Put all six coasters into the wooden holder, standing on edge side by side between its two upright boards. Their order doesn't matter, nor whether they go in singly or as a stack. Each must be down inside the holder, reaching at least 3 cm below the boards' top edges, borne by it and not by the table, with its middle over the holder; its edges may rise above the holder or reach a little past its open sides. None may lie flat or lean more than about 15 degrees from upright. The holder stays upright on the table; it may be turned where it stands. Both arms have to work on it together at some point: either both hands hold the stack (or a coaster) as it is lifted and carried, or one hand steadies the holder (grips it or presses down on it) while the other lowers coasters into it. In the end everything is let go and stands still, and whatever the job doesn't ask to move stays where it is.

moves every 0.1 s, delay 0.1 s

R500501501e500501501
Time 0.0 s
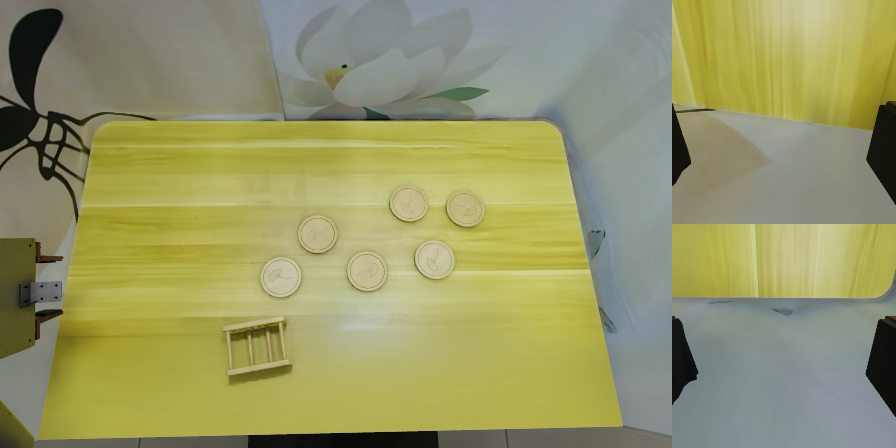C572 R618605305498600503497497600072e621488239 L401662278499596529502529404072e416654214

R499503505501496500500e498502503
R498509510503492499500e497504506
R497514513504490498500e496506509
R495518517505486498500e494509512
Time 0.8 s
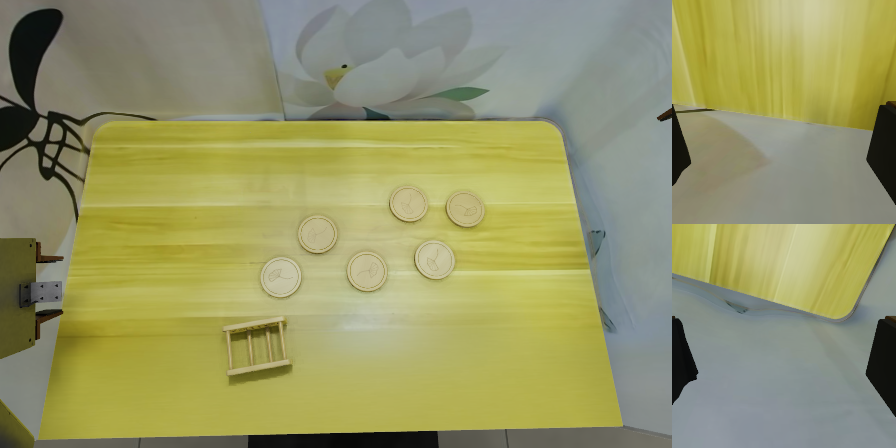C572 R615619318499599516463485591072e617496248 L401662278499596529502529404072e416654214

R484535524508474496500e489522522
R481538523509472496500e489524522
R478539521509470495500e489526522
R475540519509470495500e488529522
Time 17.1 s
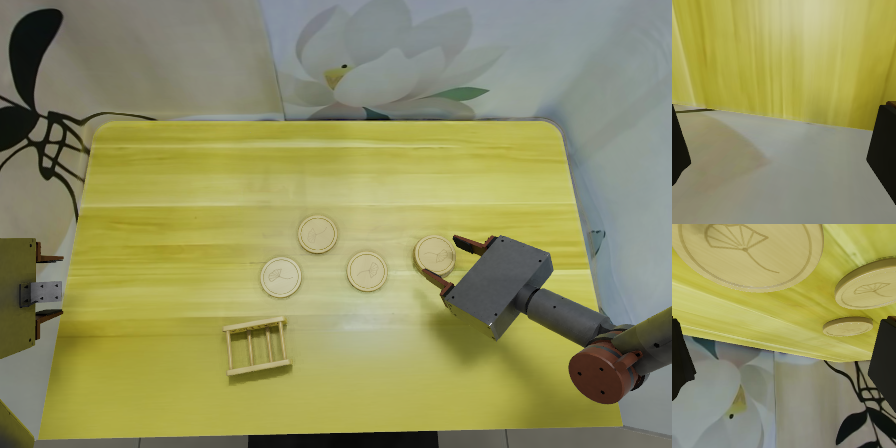C572 R553675294445565553431500428074e603555278 L401662278499596529502529404072e416654214

hold
R475507494500495500500e492508499
R430516482500484500500e477520496
R424515478500482501500e476521495
R462506488500492501500e488511497
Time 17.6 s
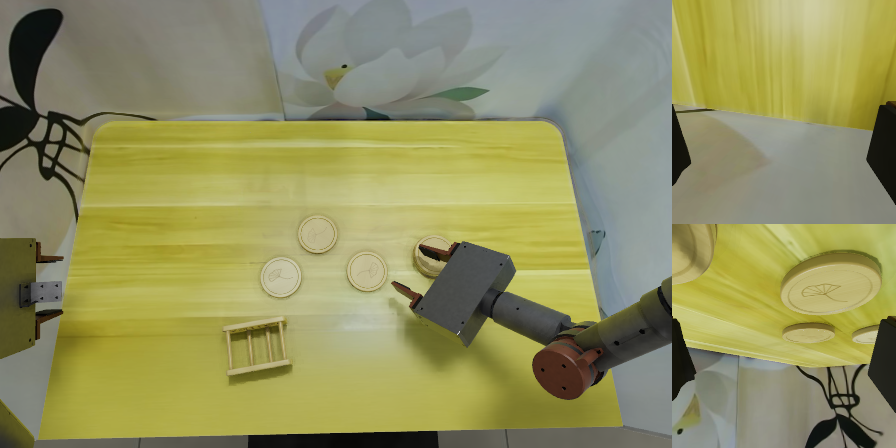C572 R535679288438565544442500418074e599558277 L401662278499596529502529404072e416654214

R494502497
hold
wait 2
R499506501
R498512502
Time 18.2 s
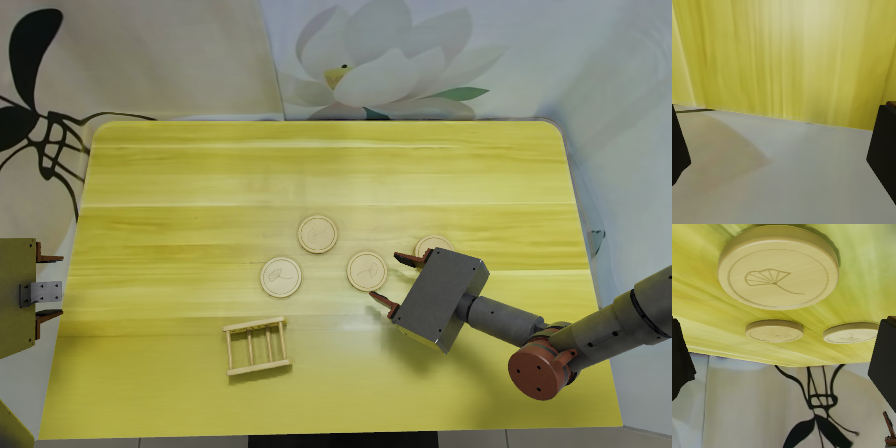C572 R529681286436565541446499416073e596562277 L401662278499596529502529404072e416654214

R499514501
R499514501e511519503
R499510501e514516503
R499510502
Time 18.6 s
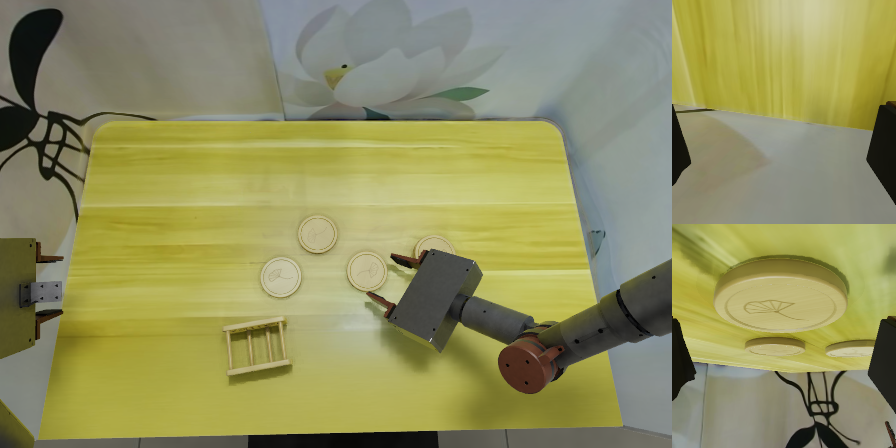C572 R529687287436565541446500416073e598568277 L401662278499596529502529404072e416654214

R496512503
R495509503
R496505502
R495504503e507508501
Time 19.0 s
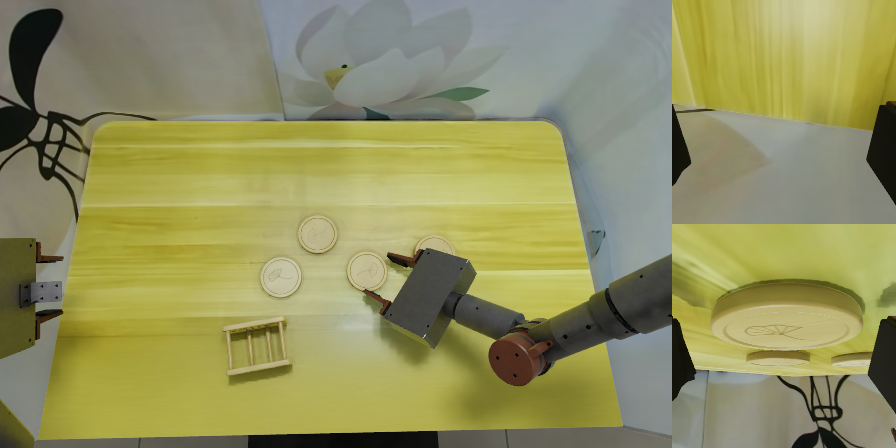C572 R527690289436565541445499416073e599572277 L401662278499596529502529404072e416654214

R493503505e507508501
R494501505
R494500504
R496500502
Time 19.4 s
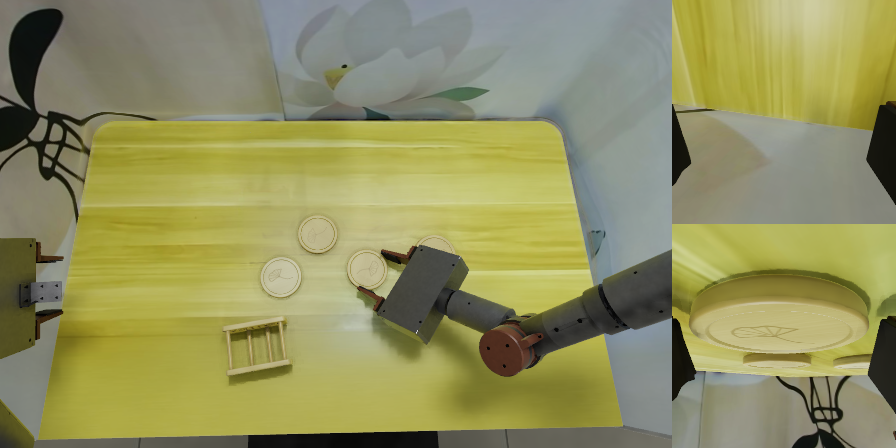C572 R525691290436565541446499416073e600574277 L401662278499596529502529404072e416654214

R499500501
R500500501500500500488e506504501
R500500500500500500488e506504501
R500500500500500500490
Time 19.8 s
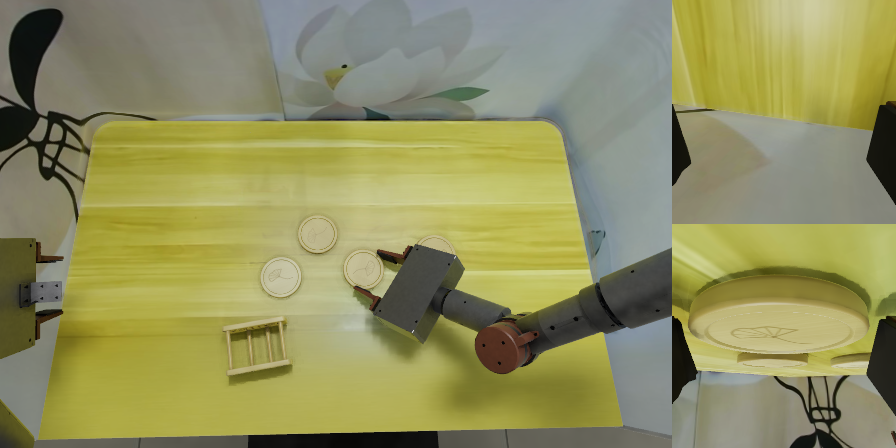C572 R524691290436565541446500416072e601574277 L401662278499596529502529404072e416654214

R500500500500500500490
R500500501500500500490
R500499500
R500497500
R500492500
R500487500
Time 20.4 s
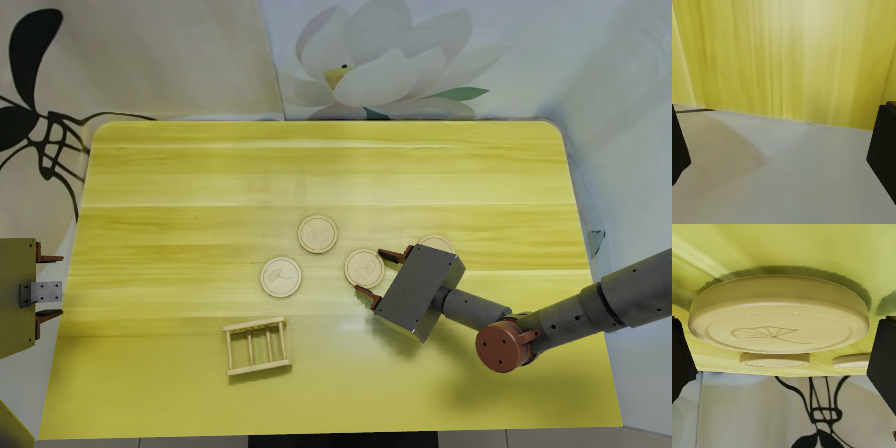C572 R524690290436565541446499416072e602572278 L401662278499596529502529404072e416654214

R507480501e513485503
R516475502e520479504
R521473504
R522473503
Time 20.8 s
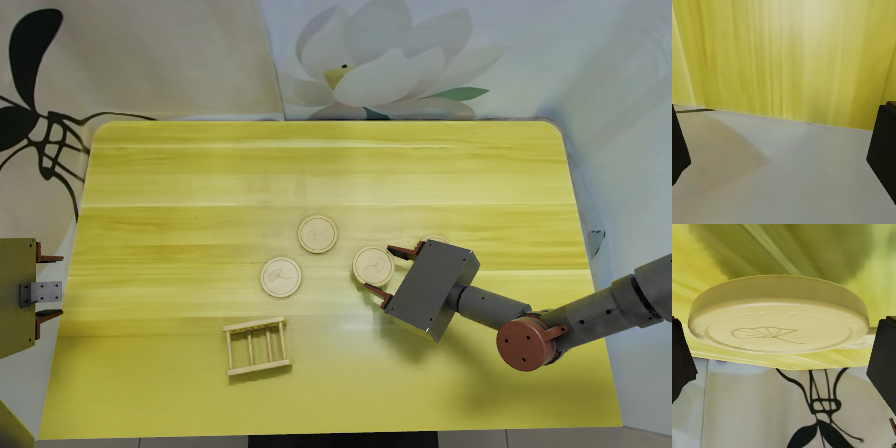C572 R528682290436565540446499416072e606566279 L401662278499596529502529404072e416654214

R512484502
R503495502
hold
hold
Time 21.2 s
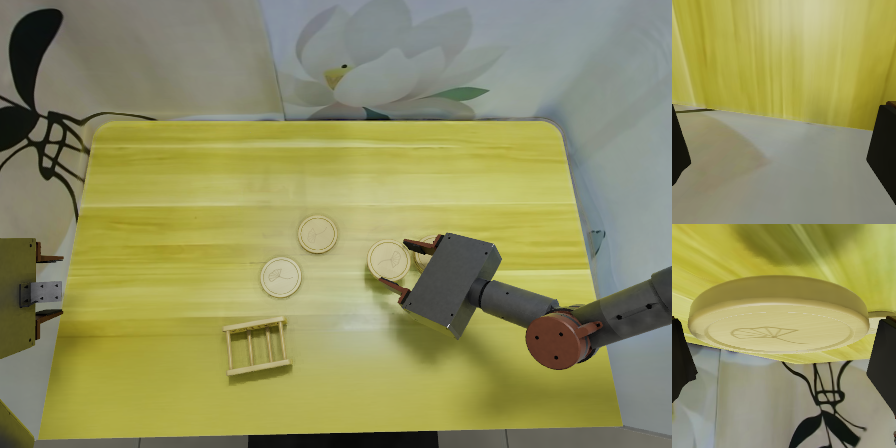C572 R533677291436565541446500416072e610560279 L401662278499596529502529404072e416654214

R507502500500502500490e498500500
R528505499500506499490e494496499
R549505500500510499490e490491499
R556501502500511499490e488489498
R552496503500509500490e489489498
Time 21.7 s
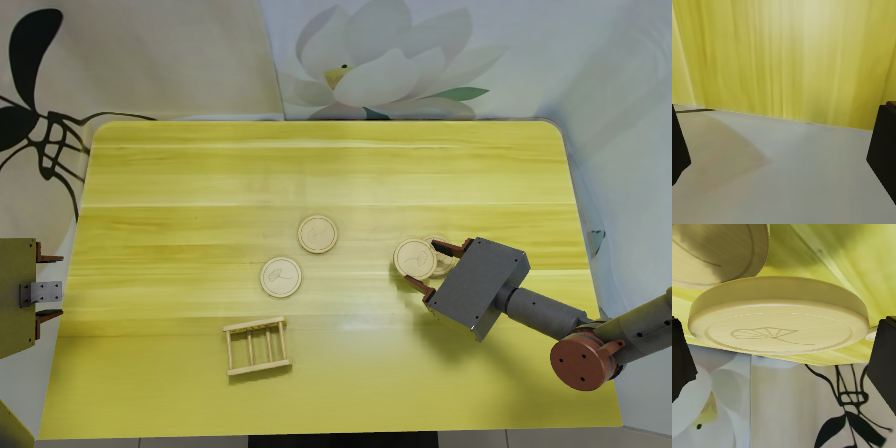C572 R551678292443565550434500425072e607558279 L401662278499596529502529404072e416654214

R533494502501506501490e492492498
R513498500e496497499
R503500499
hold
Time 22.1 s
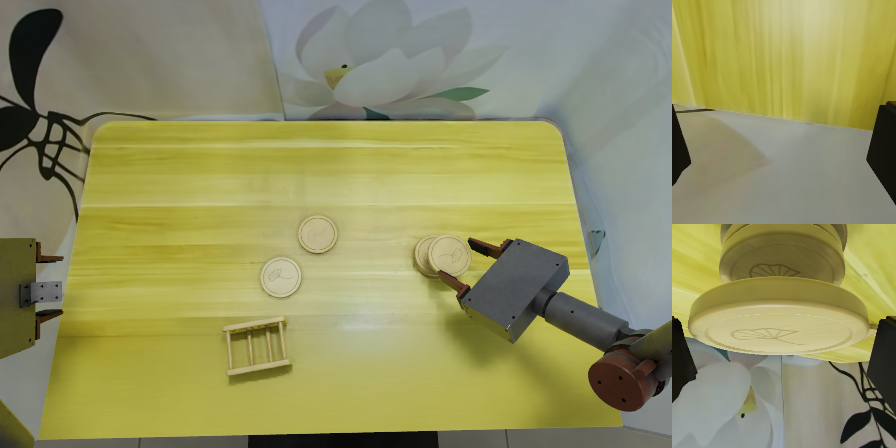C572 R559676293445564553430500428072e604556278 L401662278499596529502529404072e416654214

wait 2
R496504503
R493508506
R493510507
R494510506
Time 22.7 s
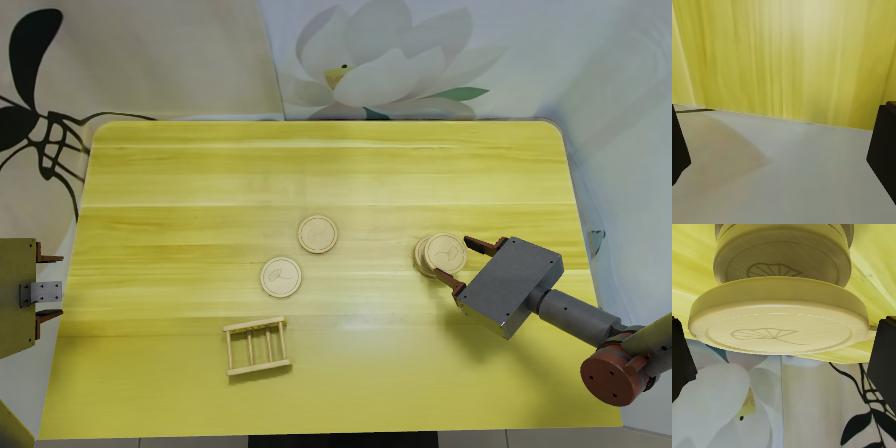C572 R557679295445564553430500428072e604558278 L401662278499596529502529404072e416654214

R496510504
R497511503e507510502
R499509501e509509502
R501506500
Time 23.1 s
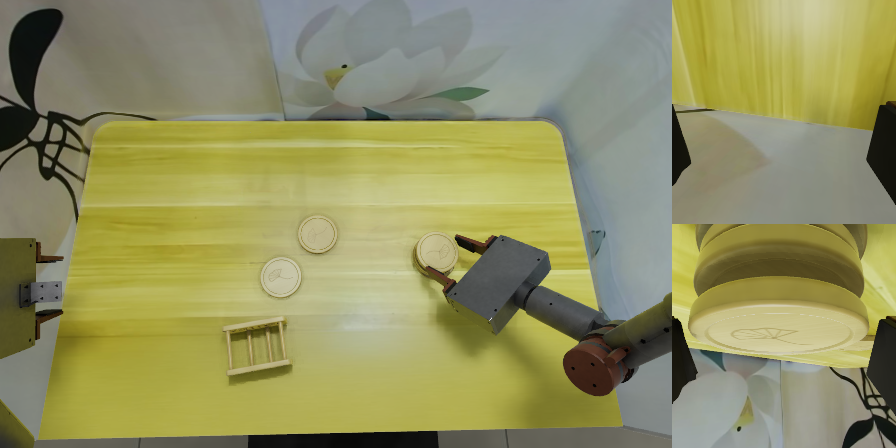C572 R556683296445564553430500428072e604561279 L401662278499596529502529404072e416654214

R500504499499500500514
hold
hold
hold
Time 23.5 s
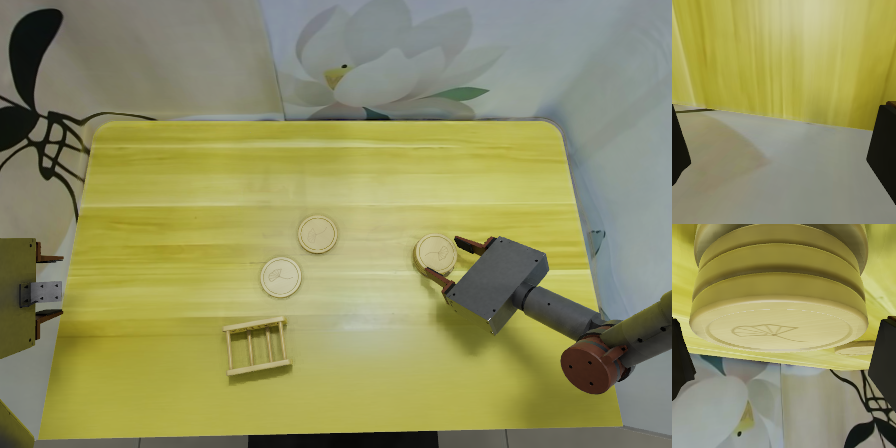C572 R556684296445565553430499428074e605562279 L401662278499596529502529404072e416654214

hold
R501498499
R503497498
R504492496
R505486495
R503478498
R500473500
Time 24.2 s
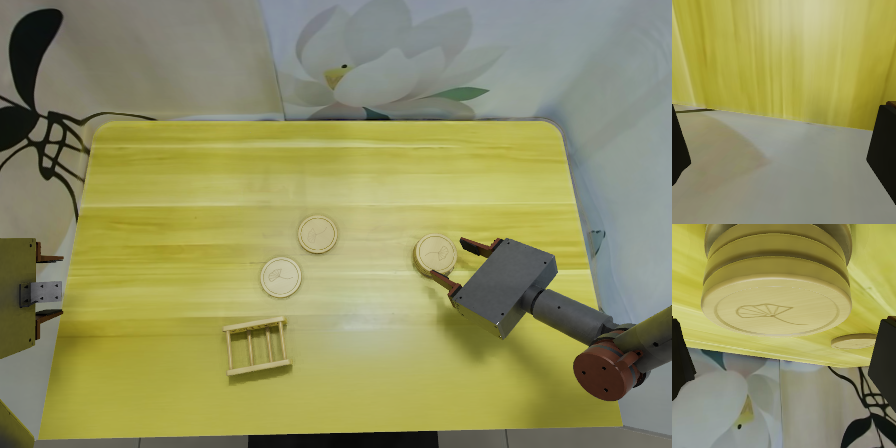C572 R557679294445565552431499428074e606559279 L401662278499596529502529404072e416654214

R499483501
R500495501
hold
hold
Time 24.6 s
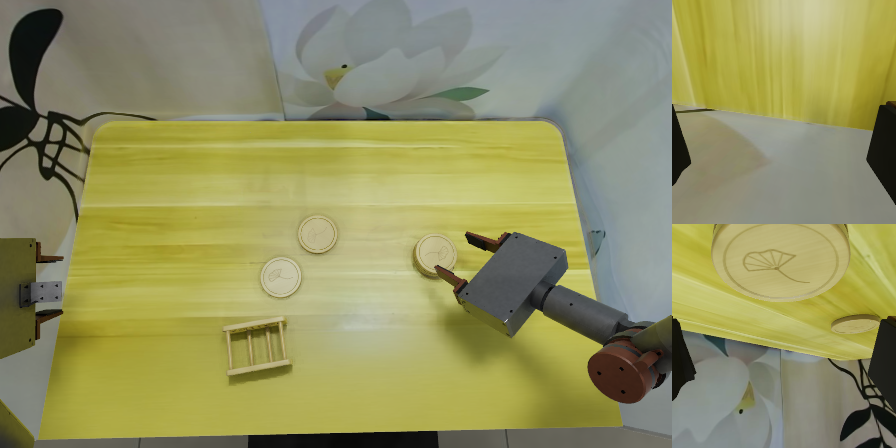C572 R557673295445564553431500428074e606552278 L401662278499596529502529404072e416654214

R495500500500499500500e498500500
R484501499499496502500e496502500
R470501499499493505500e494505500
R457500497498490507500e492507500
R448501494497487508500e490509499
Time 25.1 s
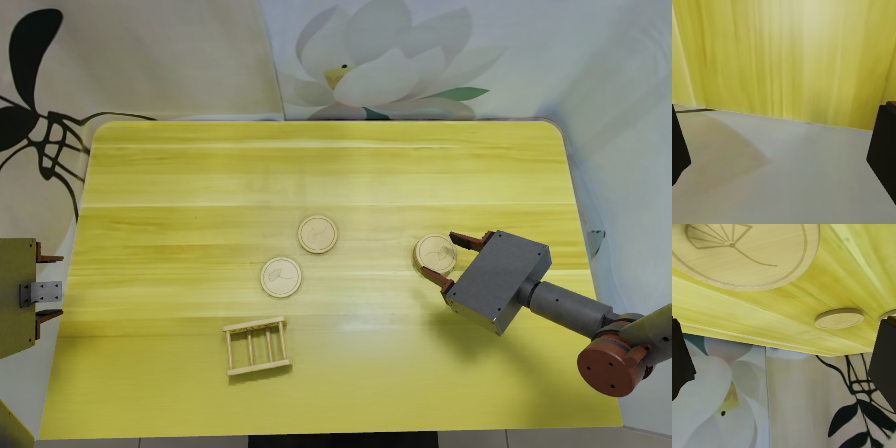C572 R548674294438562547436495423074e604554278 L401662278499596529502529404072e416654214

R443500492498485508500e489511499
R442501489498484507500e488512498
R442501488498482505500e486512498
R446503488500481502500e486512497
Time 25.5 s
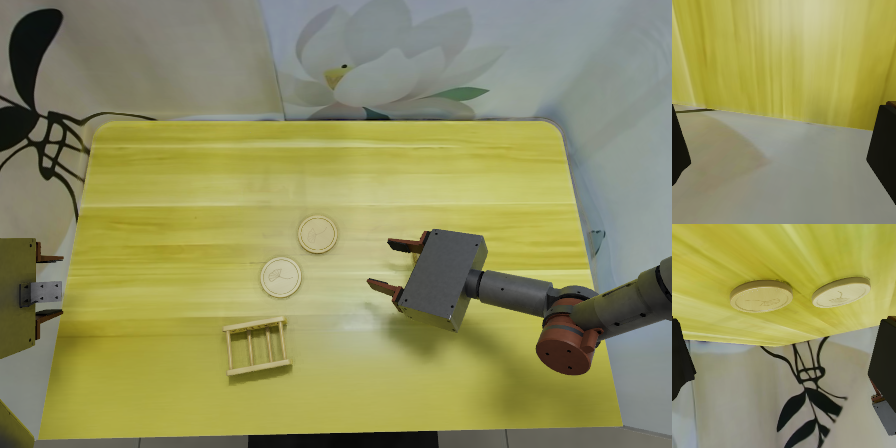C572 R523674290422556527458485411074e599558277 L401662278499596529502529404072e416654214

R452504489501483500500e486513497
R458506492502484499500e486513496
R463508496504485497500e486513496
R470510499505488495500e487512496
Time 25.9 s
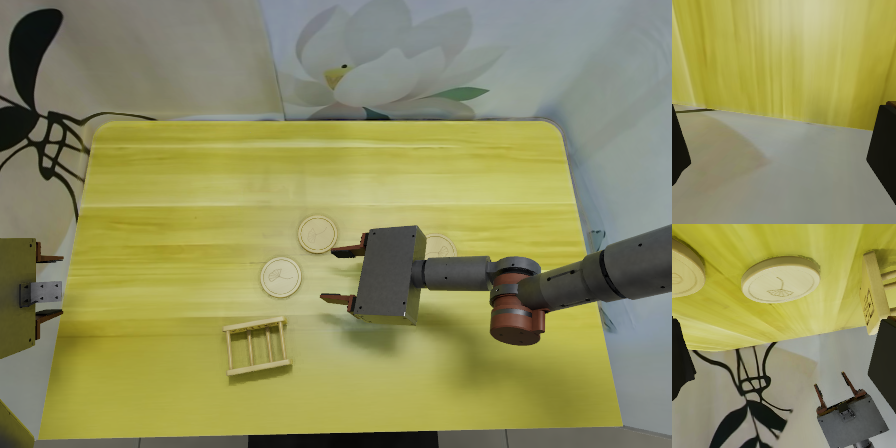C572 R503676285418557507483487402073e593563276 L401662278499596529502529404072e416654214

R476508503506491495500e489510496
R482508505506493495500e491509496
R486506507505495496500e492507497
R490504506504496496500e494506498
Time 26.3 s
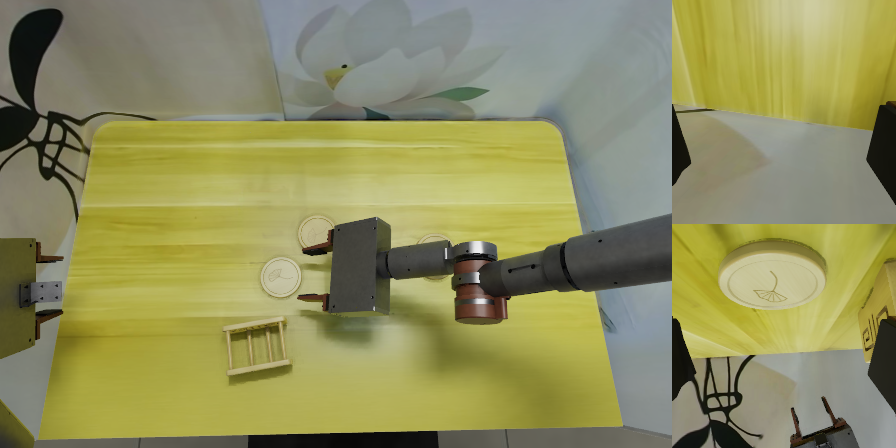C572 R493680287422562501495496400073e589568274 L401662278499596529502529404072e416654214

R494502504502498498500e497503499
R497501502e498502499
hold
hold
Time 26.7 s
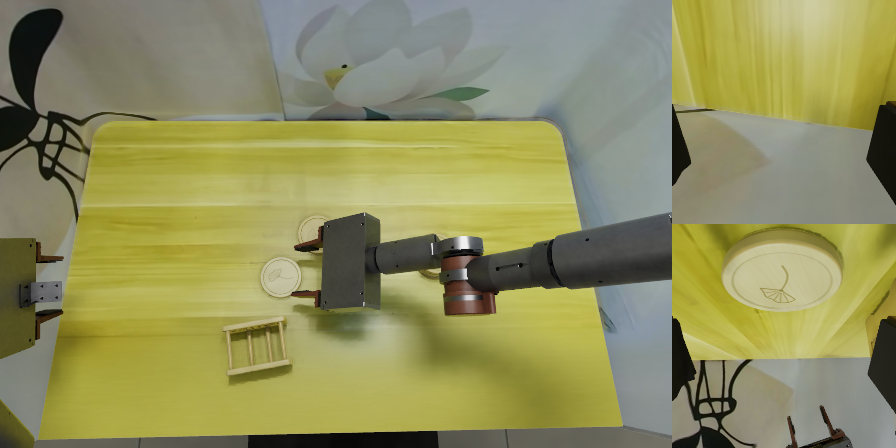C572 R491681288423564501498499400073e587570273 L401662278499596529502529404072e416654214

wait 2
R499506500
R498511500
R497514499
R496514499e510523501
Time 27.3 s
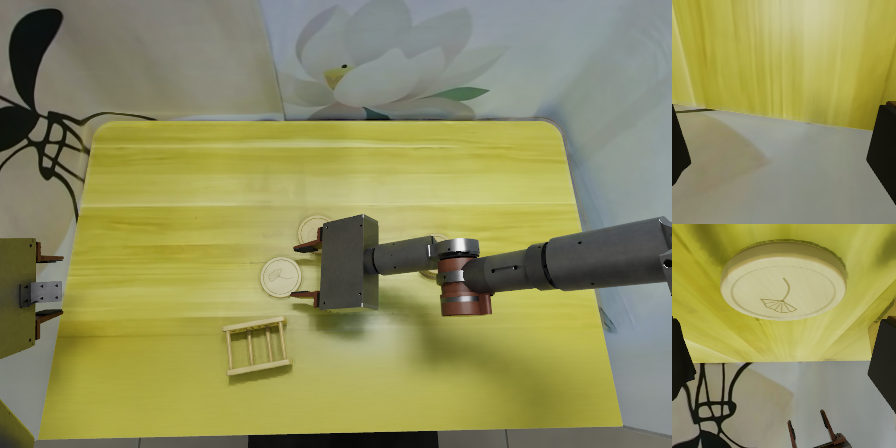C572 R490684288423564501498499400073e587572273 L401662278499596529502529404072e416654214

R498509499e514519503
R497508499
R495512500
R495510500
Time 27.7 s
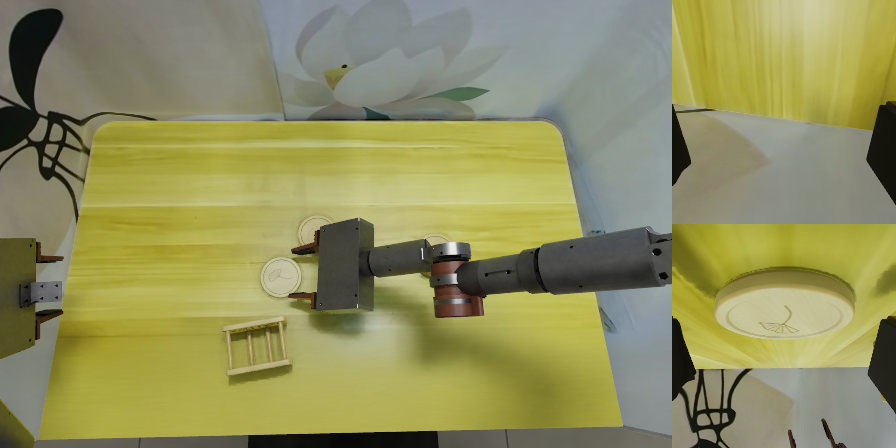C572 R488689288423564501498499400073e590580273 L401662278499596529502529404072e416654214

R495506499e502511498
R493504500e502510498
R491502500
R492502499
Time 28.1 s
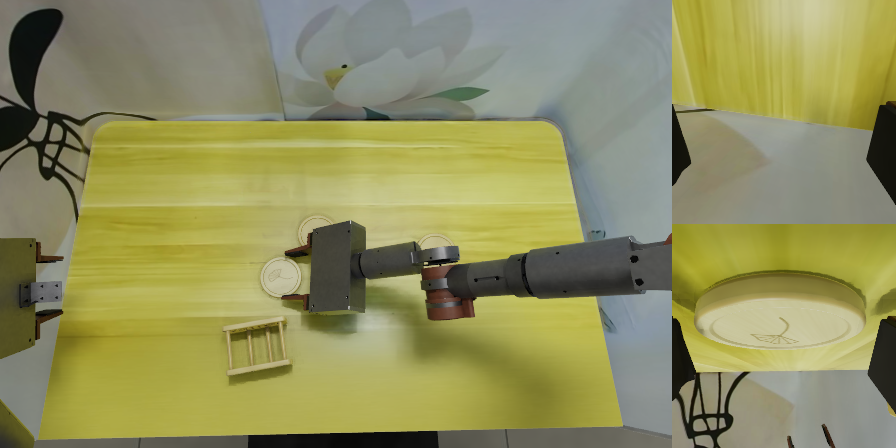C572 R486691288423564501498499400073e588584272 L401662278499596529502529404072e416654214

R493501499
R496501500
Re504505500
R499500499500500500488e506505501
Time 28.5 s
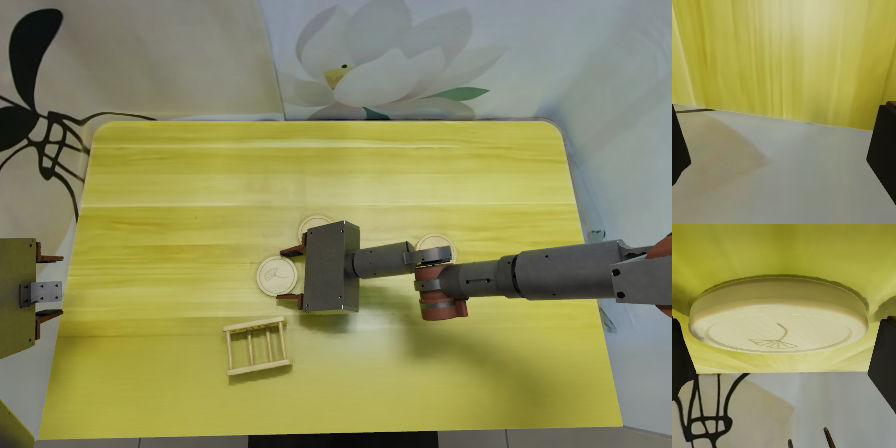C572 R483691287423564500499499400073e586584271 L401662278499596529502529404072e416654214

R499499500500500500488
R500500500500500500490
R500500500500500500490
R500500500500500500490
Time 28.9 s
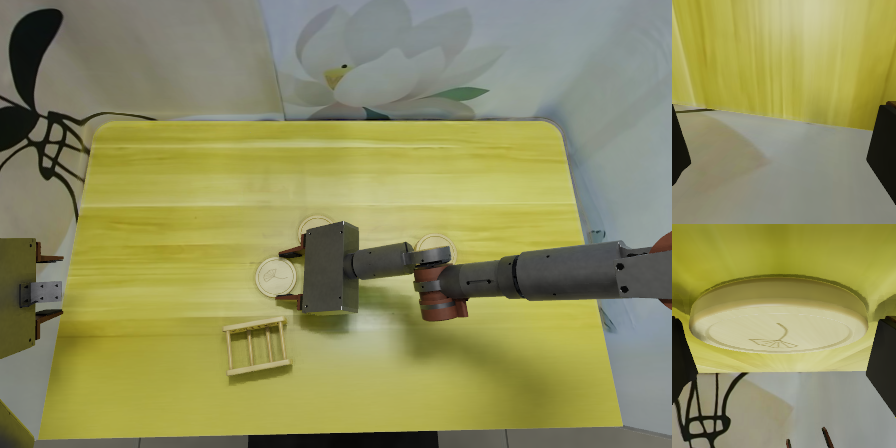C572 R483691288423564501498499400072e587585271 L401662278499596529502529404072e416654214

R500499500
R500497501
R500492500
R500487500e511495505
R500475501e517488508
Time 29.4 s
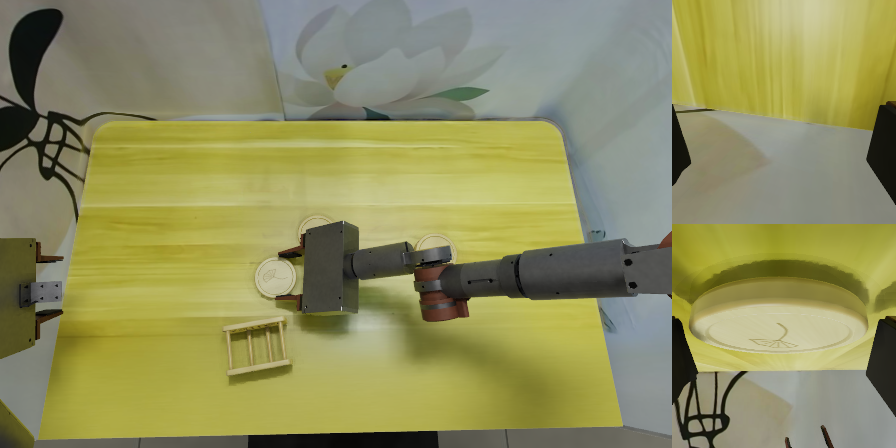C572 R483689287423564501498499400072e588583272 L401662278499596529502529404072e416654214

R500464501
R499460502
R500461503
R499477502
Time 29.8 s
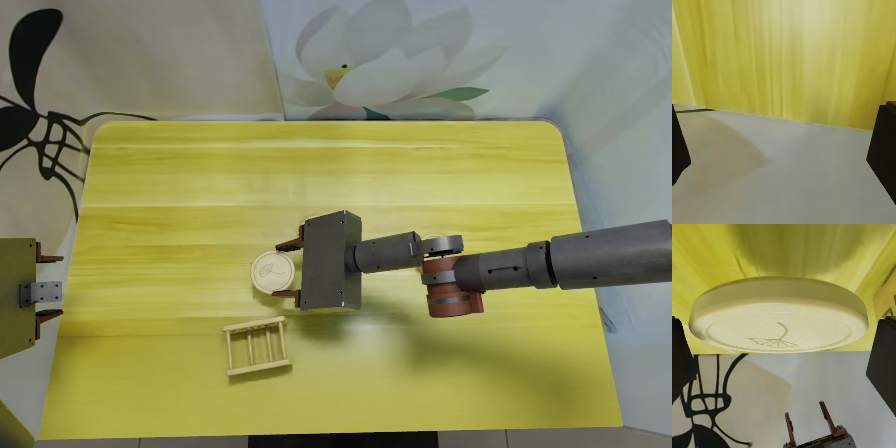C572 R483675287424565500498499400072e596577275 L401662278499596529502529404072e416654214

R499492502
hold
hold
R500500498e500499500
R501499493498499501490e500498500
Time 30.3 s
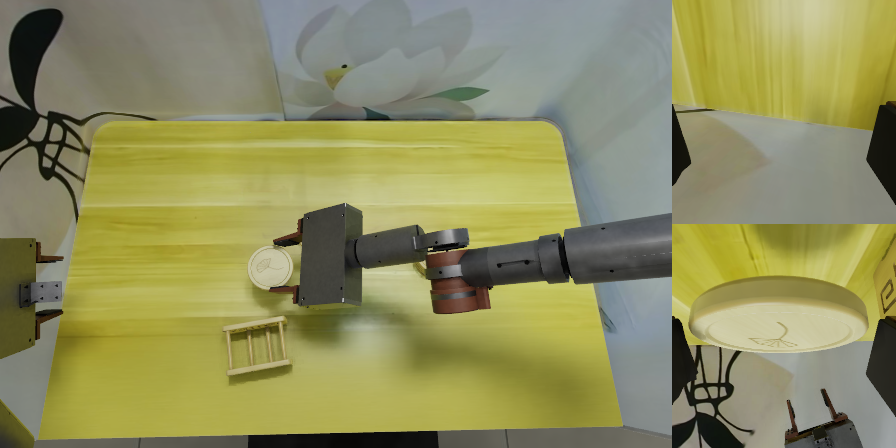C572 R483671288423564501498499400072e598575276 L401662278499596529502529404072e416654214

R503499486496498502490e499494500
R504499482496498503490e501494501
R505497479493500505490e502493501
R507495476491501505490e503492502
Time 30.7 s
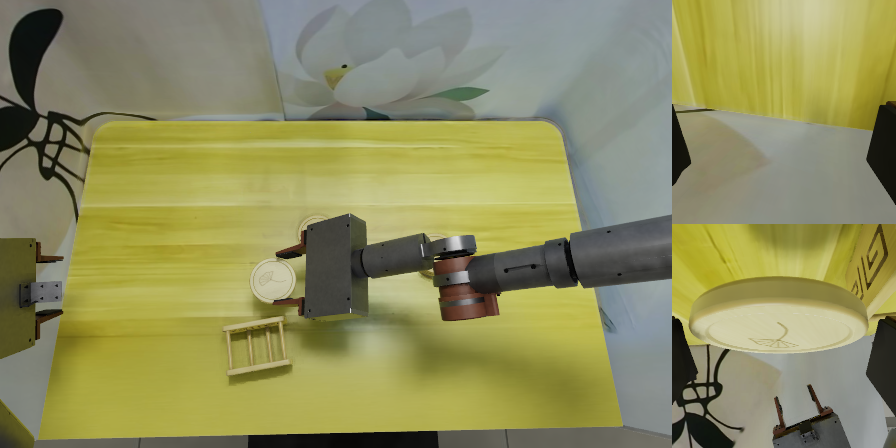C572 R484670279420559494500490400072e598573277 L401662278499596529502529404072e416654214

R510495478492501505490e503491502
R514495480491503506490e503489502
R518496485492505505490e503489502
R522497491493508504490e504488501
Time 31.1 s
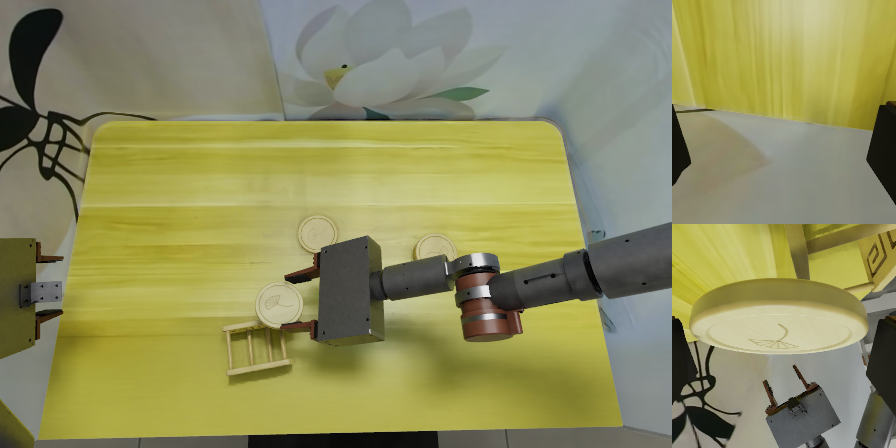C572 R489668272416553490498479402072e600569277 L401662278499596529502529404072e416654214

R527498497494510503490e504487501
R531501504496512502490e504487501
R536503510498514500490e504487501
R543506515499516497490e504486501
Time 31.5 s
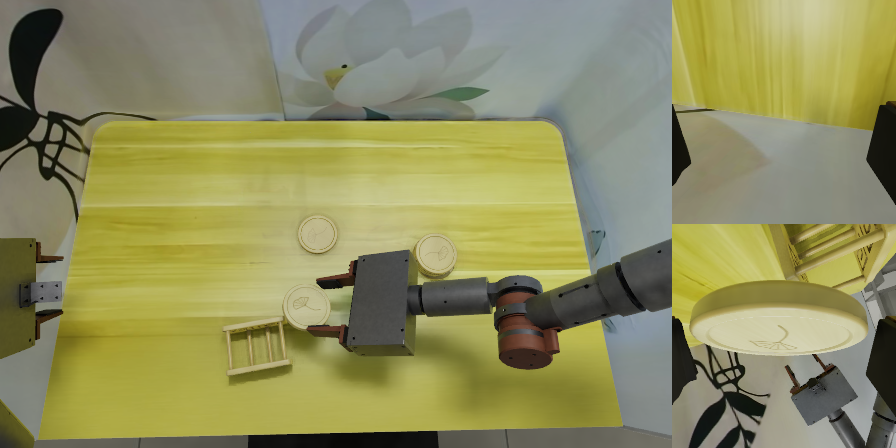C572 R502668272413548501483471406072e601564278 L401662278499596529502529404072e416654214

R548507518501517496490e504487500
R553508521503517494490e504488500
R556509522504516492490e503488500
R559508522504516491490e503489500
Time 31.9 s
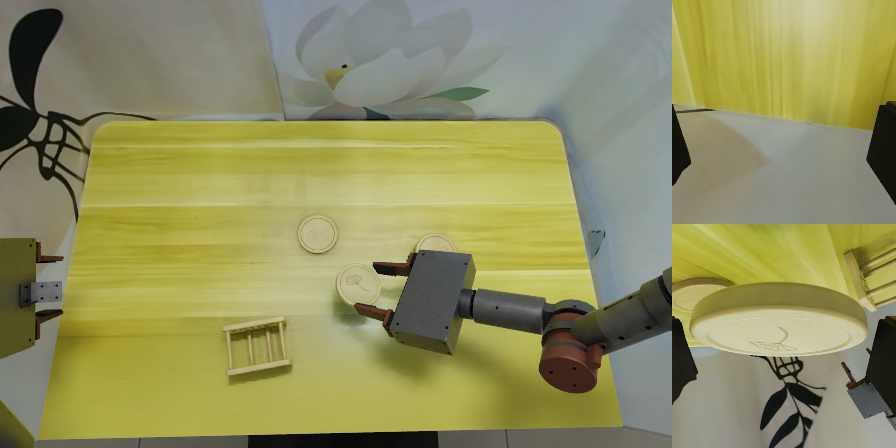C572 R526672282421555528454478414072e603558278 L401662278499596529502529404072e416654214

R559506519505514490490e503490500
R556504517506512489490e503490500
R549503514505511490490e502492500
R540500511504509492490e502494500
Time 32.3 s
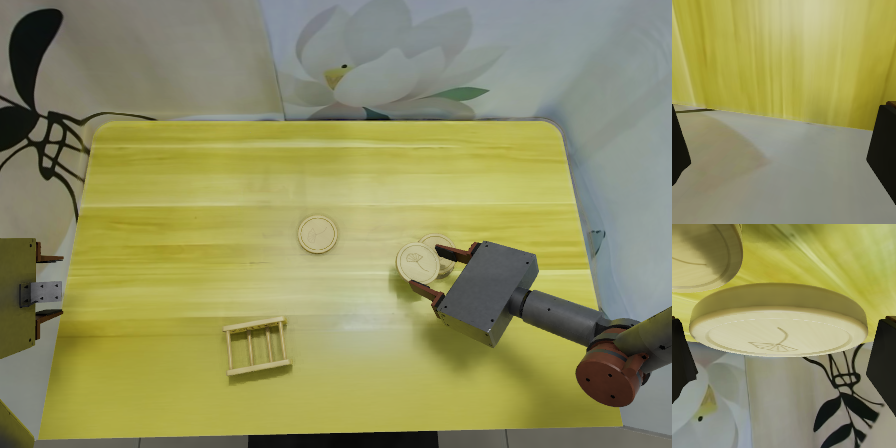C572 R550674290438563547435493424072e604554278 L401662278499596529502529404072e416654214

R531499508503506494490e501495500
R517499504502503497490e500497500
R506500501e500500500
hold
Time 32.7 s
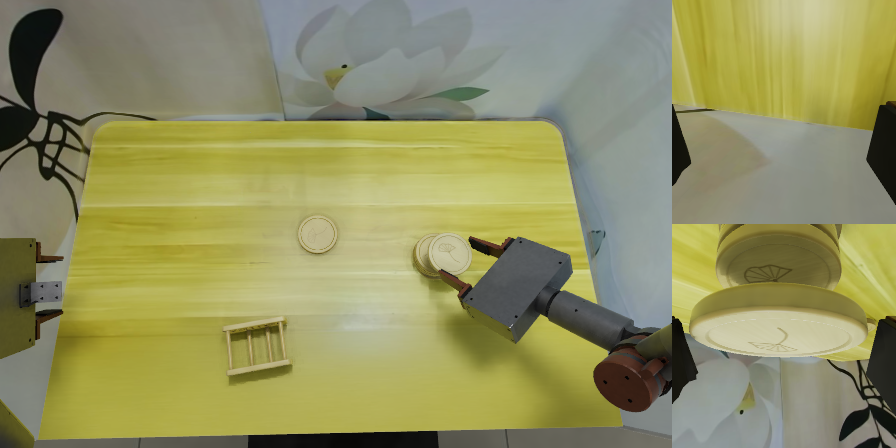C572 R559674293445564553431499428072e604553278 L401662278499596529502529404072e416654214

hold
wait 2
R497504503
R494508506
R493510507
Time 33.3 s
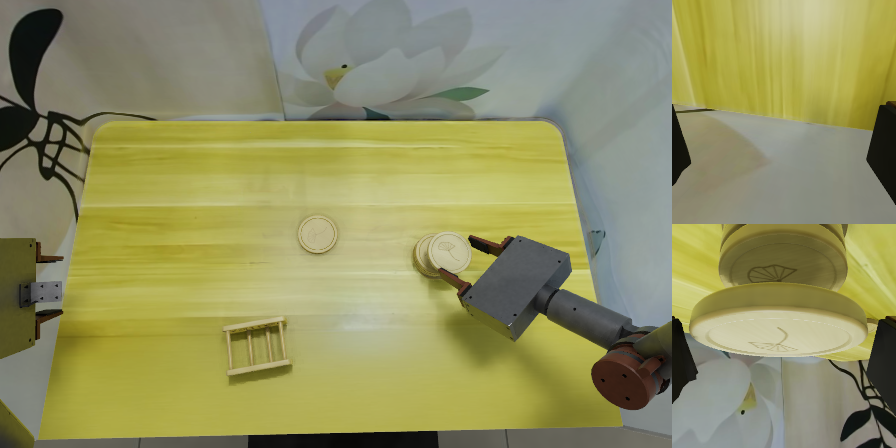C572 R558675294445564553430500428072e604554278 L401662278499596529502529404072e416654214

R493510506
R495510504
R497511502e507512502
R499509501e509510503
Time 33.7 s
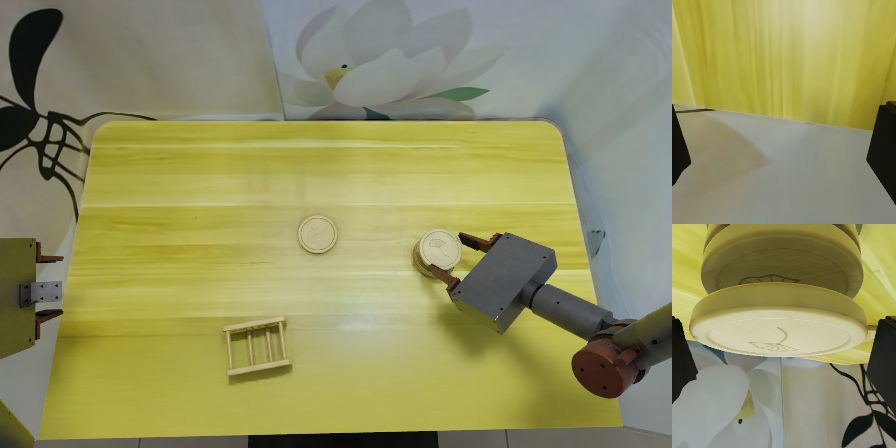C572 R556679296445564553431500428072e603557278 L401662278499596529502529404072e416654214

R500507501
R500504500500500500514
hold
hold
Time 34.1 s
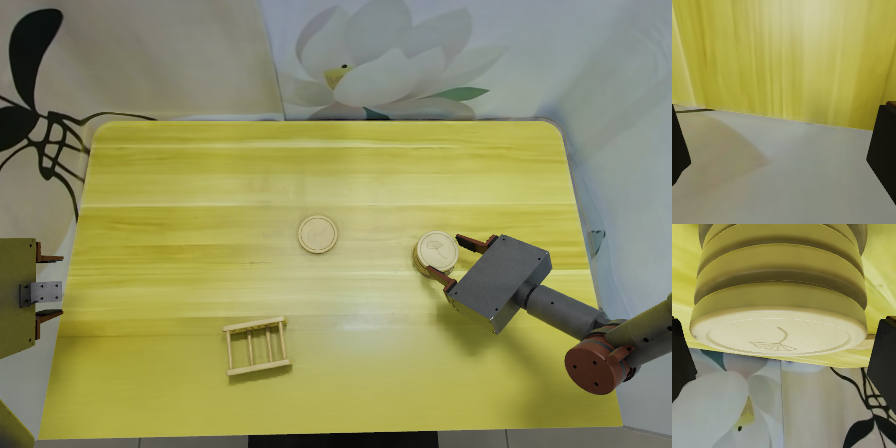C572 R556682296445565553430500428073e605560279 L401662278499596529502529404072e416654214

hold
hold
R501498498
R503497497
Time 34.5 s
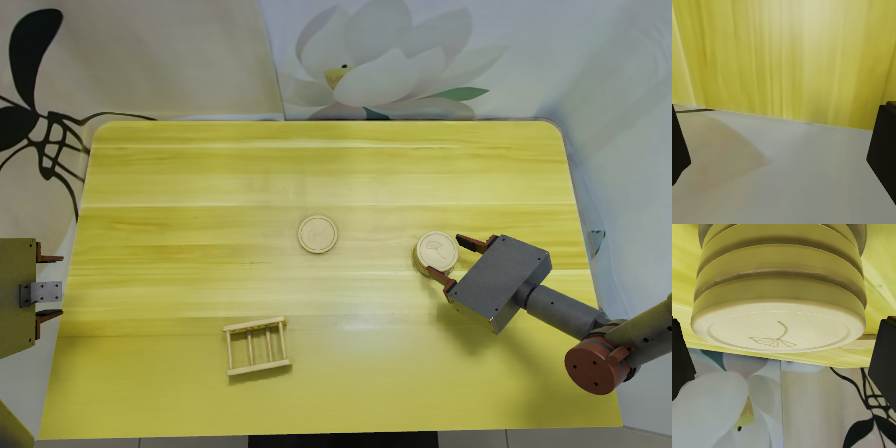C572 R556682296445565553431500428074e605559279 L401662278499596529502529404072e416654214

R504492496
R505486496
R493478501
R481473505
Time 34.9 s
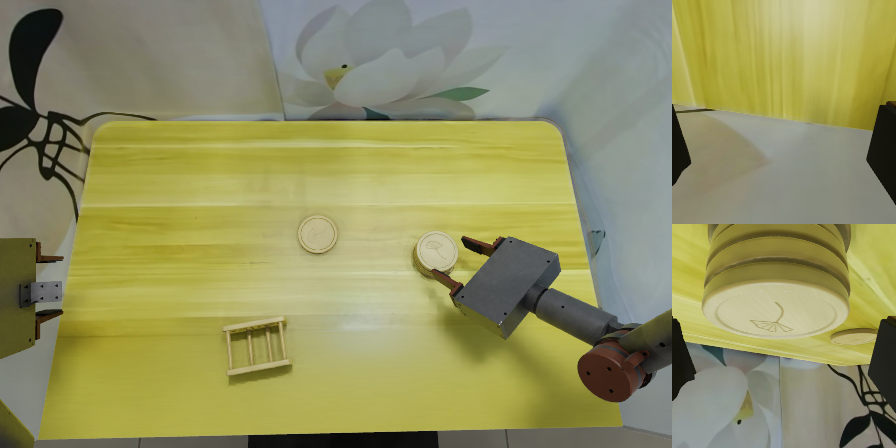C572 R557676295446565553430500429074e605556278 L401662278499596529502529404072e416654214

R486482504e497482496
R496494502e504496500
hold
hold
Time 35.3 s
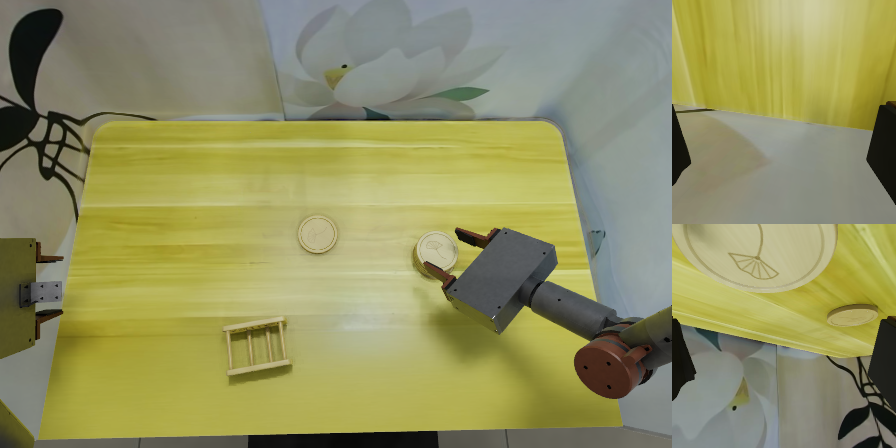C572 R552671296445564553431500428073e604550277 L401662278499596529502529404072e416654214

hold
R496502501500499500500e500501500
R483507502499496500500e500505501
R468512504499493500500e500511501
R456513507499490500500e499516502
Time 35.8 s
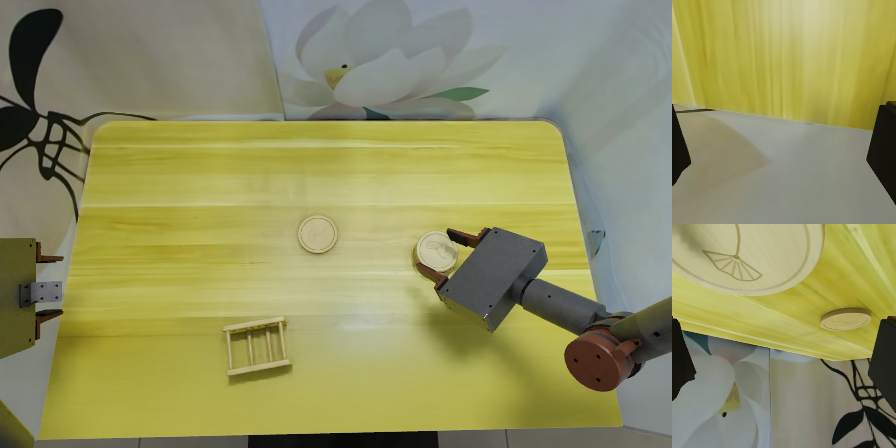C572 R547673296443565550434499425073e604552277 L401662278499596529502529404072e416654214

R449514508499489500500e499519502
R446512511500488501500e498522502
R447510512500487501500e498523501
R453506514501488501500e499522500
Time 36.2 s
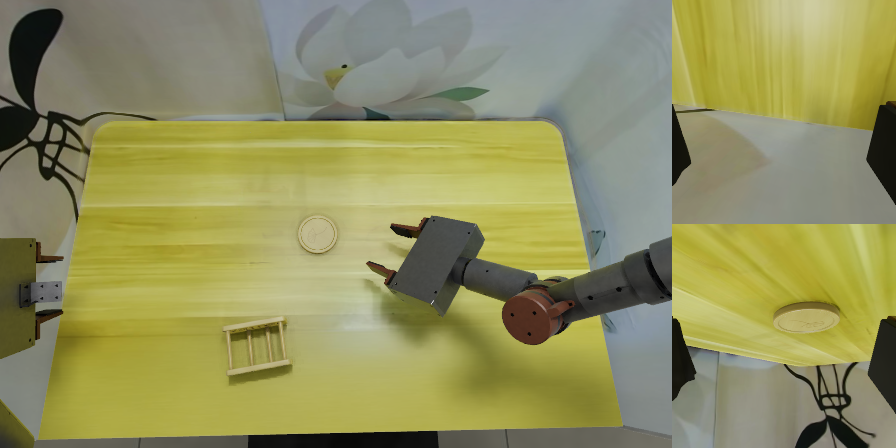C572 R525679299435566538449499414073e603560278 L401662278499596529502529404072e416654214

R460503514501490501500e499520500
R469502513501491500500e499517500
R479501511500494500500e499513499
R489501506500497500500e499508500
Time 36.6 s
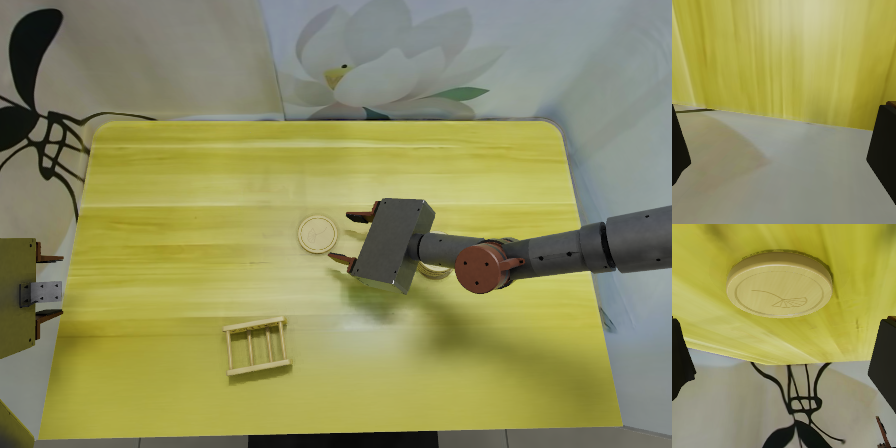C572 R508681305429565527465500406073e603568278 L401662278499596529502529404072e416654214

R496500503e500503500
hold
hold
hold
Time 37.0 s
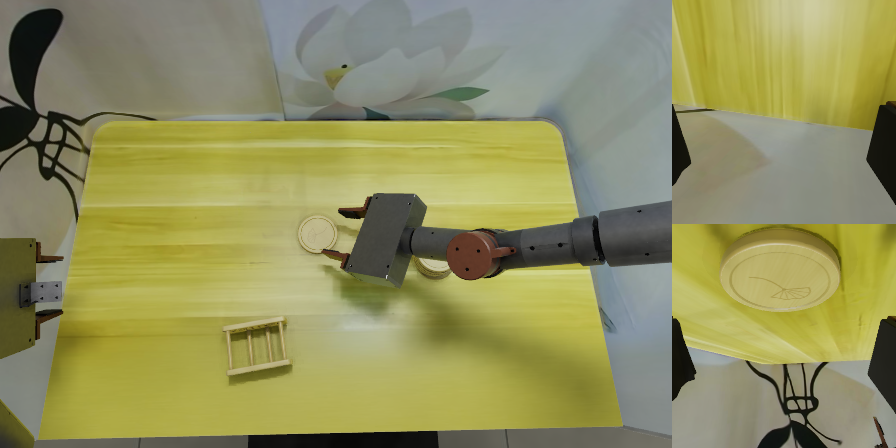C572 R507681306428565526465500406073e603570278 L401662278499596529502529404072e416654214

hold
R499506500
R498512501
R497514501
R497514501
R498510500
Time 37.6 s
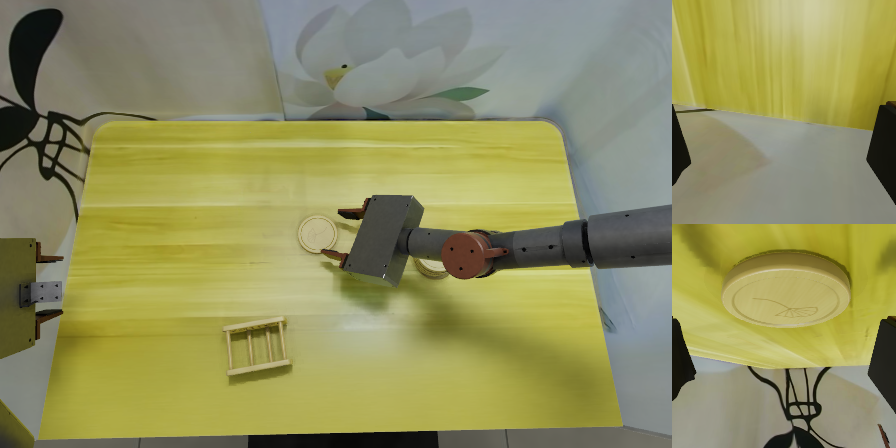C572 R506685307429565527465500406073e602574278 L401662278499596529502529404072e416654214

R497509500
R495511502
R495509501
R495506501
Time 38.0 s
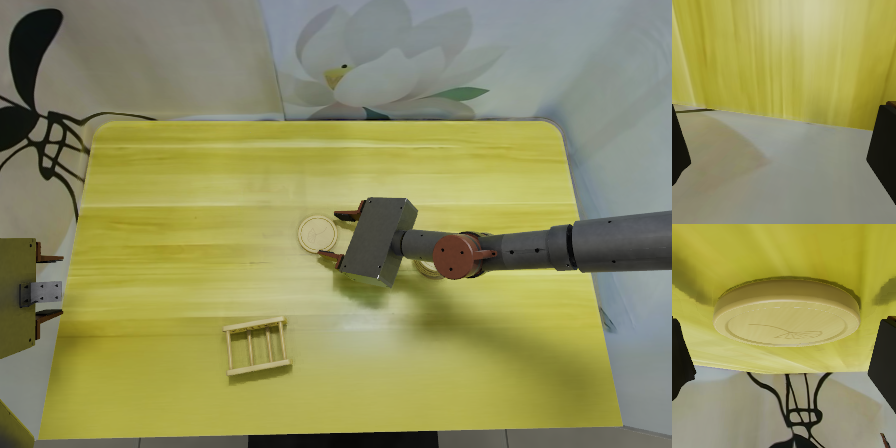C572 R504690307429565527465500406073e601579277 L401662278499596529502529404072e416654214

R494504502
R492502502
R492501502
R493501502
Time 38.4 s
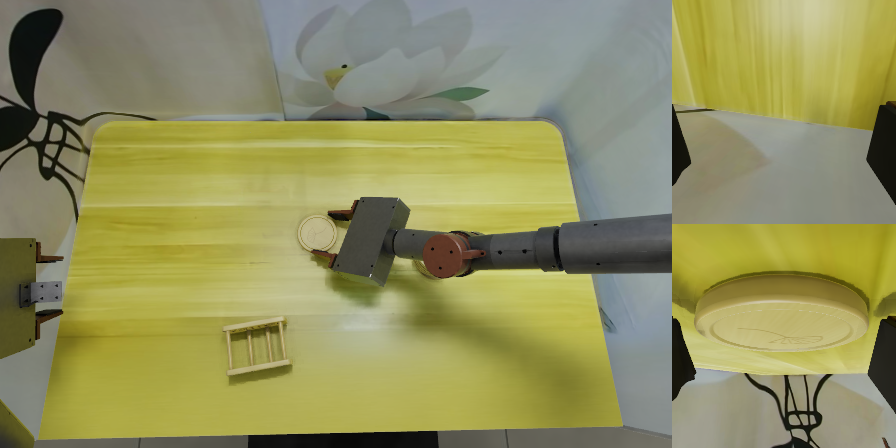C572 R502691308428565527465500406073e598581276 L401662278499596529502529404072e416654214

R496501502
hold
R500501500500500500488
R500500500500500500488
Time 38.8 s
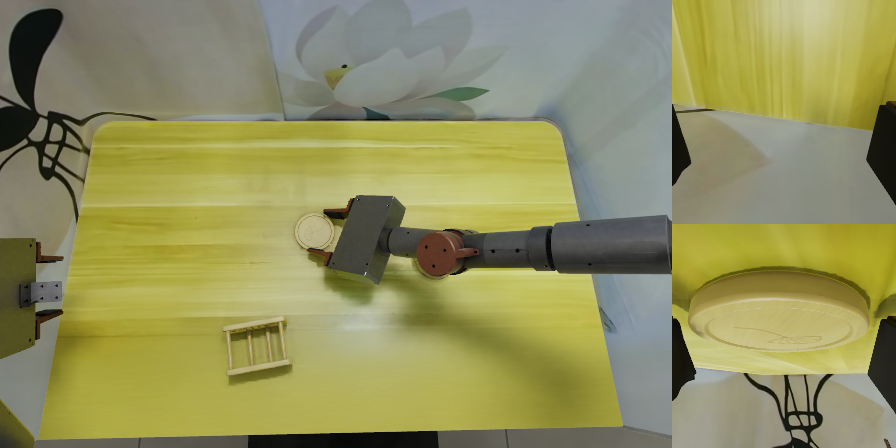C572 R500691309428564527465500406073e597581275 L401662278499596529502529404072e416654214

R500500500500500500490
R500501500500500500490
R500500500500500500490
R500498499
R500497499
